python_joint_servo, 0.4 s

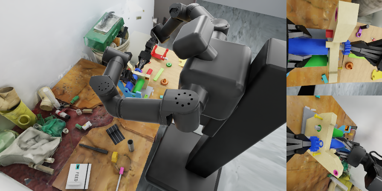R joints 94 -129 -32 -68 -55 -58 30, 401 -215 134, 6 88 -48, 96 7 25, 0. L joints -79 11 -90 -84 53 69 -36, 390 -76 141, -21 -28 -94, -97 -7 23, 44. Camera -1 540 1028, 25 -52 -82, -90 -44 0
right.servo_j([1.635, -2.254, -0.557, -1.190, -0.957, -1.016, 0.523])
right.gripper.move(0.000)
left.servo_j([-1.376, 0.188, -1.571, -1.469, 0.928, 1.211, -0.637])
left.gripper.move(0.044)

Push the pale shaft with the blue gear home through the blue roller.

right.servo_j([1.620, -2.263, -0.555, -1.223, -0.940, -0.992, 0.496])
left.gripper.move(0.000)
